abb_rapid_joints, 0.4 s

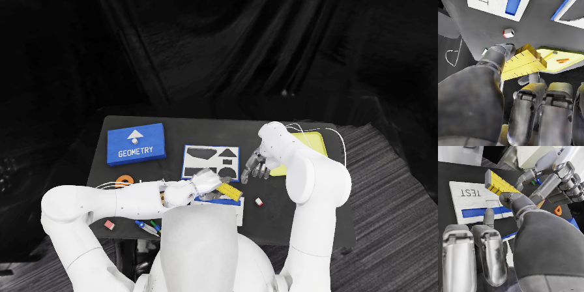R joints 122 -10 -79 74 25 51 -23, 385 -130 183, -79 48 -37, -22 35 91, 21, tips -43 -82 197, -41 -108 196, -22 -77 99, -3 -78 93, 16 -85 82. L joints 95 -41 -31 115 -100 -15 -22, 370 -45 155, 13 -42 -90, 81 -47 34, 38, tips -50 70 198, -52 118 198, -28 75 100, -8 77 94, 9 86 86. Camera 78 -28 1154, 43 -1 -90, -1 -100 0
T_ROB_R: MoveAbsJ [122.2,-9.8,-79.0,73.9,25.4,51.1,-23.1], vmax, fine, tool0;
T_ROB_R: g_MoveTo 20.7;
T_ROB_R: Set_thumb [-43.3,-81.6,196.7];
T_ROB_R: Set_index [-41.3,-107.5,195.8];
T_ROB_R: Set_middle [-22.3,-77.1,98.6];
T_ROB_R: Set_ring [-2.7,-78.1,93.0];
T_ROB_R: Set_little [15.9,-85.0,82.5];
T_ROB_L: MoveAbsJ [94.7,-40.9,-31.5,115.2,-100.4,-15.2,-21.5], vmax, fine, tool0;
T_ROB_L: g_MoveTo 38.0;
T_ROB_L: Set_thumb [-50.2,69.8,198.3];
T_ROB_L: Set_index [-51.6,117.7,198.0];
T_ROB_L: Set_middle [-27.6,74.9,99.9];
T_ROB_L: Set_ring [-7.9,76.9,94.0];
T_ROB_L: Set_little [9.4,85.9,86.2];

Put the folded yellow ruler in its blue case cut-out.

T_ROB_R: MoveAbsJ [122.0,-9.7,-79.0,73.2,25.7,51.6,-23.4], vmax, fine, tool0;
T_ROB_R: g_MoveTo 23.0;
T_ROB_R: Set_middle [-22.3,-77.2,98.6];
T_ROB_L: MoveAbsJ [94.4,-40.7,-31.4,113.6,-98.7,-14.3,-21.1], vmax, fine, tool0;
T_ROB_L: g_MoveTo 29.4;
T_ROB_L: Set_thumb [-50.3,69.6,198.4];
T_ROB_L: Set_ring [-7.8,76.8,94.2];
T_ROB_L: Set_little [9.4,86.0,86.1];
